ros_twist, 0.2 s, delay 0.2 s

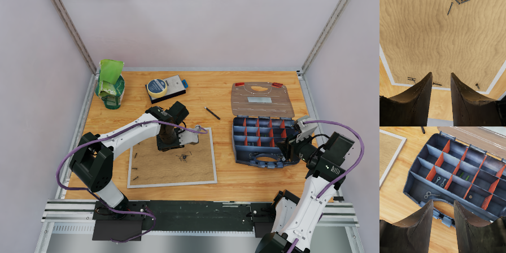R 208 -303 213, 80 40 -45, 44 -90 -2, 29. L 238 137 102, 7 -9 -99, -99 -13 -6, 22. Camera -155 14 969, 49 2 -87, 1 -100 -2

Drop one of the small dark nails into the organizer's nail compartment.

right_twist: {linear: {x: 0.000, y: 0.000, z: 0.000}, angular: {x: 0.00, y: 0.00, z: -0.02}}
right_gripper: {position: 0.030}
left_twist: {linear: {x: 0.002, y: -0.036, z: -0.055}, angular: {x: 0.01, y: 0.01, z: -0.13}}
left_gripper: {position: 0.022}
